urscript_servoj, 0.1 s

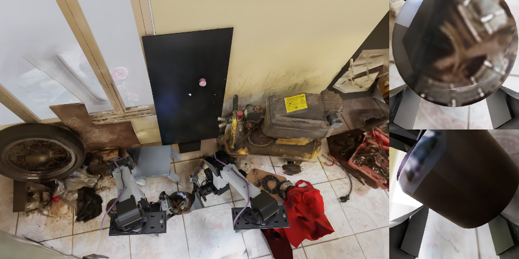R joints 28 210 97 53 -74 -8, 133 29 69, -34 91 -24, 65 4 -76, 87. L joints 22 210 76 26 68 111, 126 126 63, 23 -91 -35, -97 -25 -1, 87. Camera -112 34 1413, 46 -3 -89, -4 -100 1
servoj([0.4974, 3.6598, 1.6889, 0.9187, -1.2905, -0.1338]) # right
rq_move(0) # right
servoj([0.3755, 3.6654, 1.3201, 0.4466, 1.1943, 1.9329]) # left
rq_move(0) # left

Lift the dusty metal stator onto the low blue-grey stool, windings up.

servoj([0.5242, 3.6323, 1.7001, 0.8871, -1.4124, -0.2730]) # right
servoj([0.3519, 3.6332, 1.2894, 0.4388, 1.3288, 1.9228]) # left
